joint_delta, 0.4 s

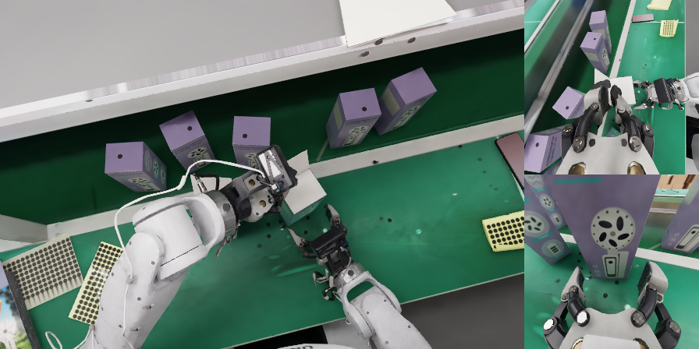R joints -120 -77 76 -105 -89 0 -15, 325 -128 57, 93 32 -17, 32 -95 0, 100. L joints 62 -75 -56 -117 53 -29 -59, 376 -80 270, 29 -83 -47, -96 -26 -12, 0. Camera 234 3 921, 24 -6 -97, -22 -97 0

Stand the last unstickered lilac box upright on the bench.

R474550562484556458487501
